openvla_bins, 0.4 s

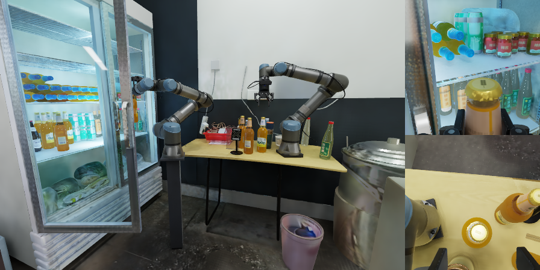R 462 -222 1398, -7 99 -15, -98 -4 20, 70. L -561 -319 1455, -64 5 76, 75 -14 64, 37. Camera 362, -1 -98 -20

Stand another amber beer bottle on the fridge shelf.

128 128 128 128 128 128 205 94 148 81 126 94 122 0
